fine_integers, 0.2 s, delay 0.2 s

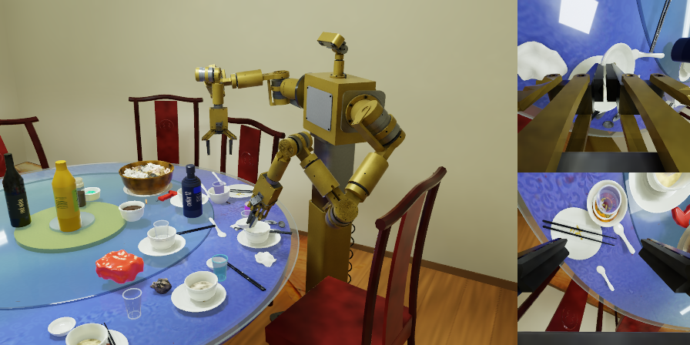R 407 -256 211, 0 0 -100, 97 -25 0, 89. L 438 291 120, 18 -44 -88, 32 -82 48, 3. Camera 931 1744 877, -32 -88 -34, -94 34 0
40719,-25594,21062,-24774,-19285,-51,8944,43837,29054,12044,26037,4873,1367,292

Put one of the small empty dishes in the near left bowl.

40718,-25594,21062,-24794,-19286,-81,9087,38483,25115,11022,26001,4659,1157,78
